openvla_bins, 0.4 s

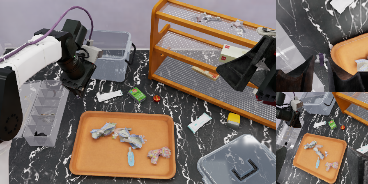R 202 -41 528, -42 -53 74, 82 12 56, 92. L -191 4 853, 12 40 91, 89 37 -28, 19. Camera 734, 0 -65 -76

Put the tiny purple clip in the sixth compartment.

128 128 128 128 128 128 255 88 117 139 133 108 98 35
